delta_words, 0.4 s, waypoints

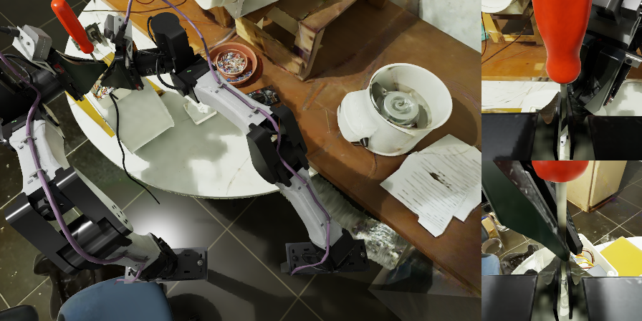R -311 544 428, -98 0 -18, -18 1 98, 5. L -304 495 430, 66 1 75, 75 0 -66, 5. Camera 798, 0 92 38, 100 0 0

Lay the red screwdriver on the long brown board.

R down 2 tipnear 1 close 5 L left 1 near 1 tipnear 1 open 44
